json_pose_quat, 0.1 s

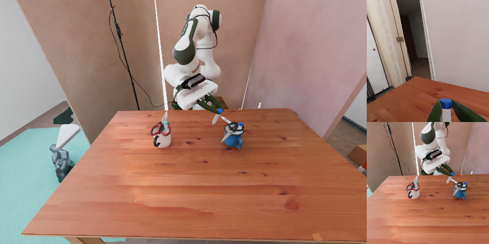R 618 -34 208, 74 60 -30, 58 -80 -17, 21. Camera 1112 -184 490, -83 1 -55, 3 100 -4
{"arm": {"position": [0.618, -0.034, 0.208], "rotation": [0.247, -0.781, -0.199, -0.538], "gripper": 0.021}}

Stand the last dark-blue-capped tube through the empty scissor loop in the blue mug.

{"arm": {"position": [0.599, -0.009, 0.216], "rotation": [0.274, -0.729, -0.227, -0.585], "gripper": 0.000}}
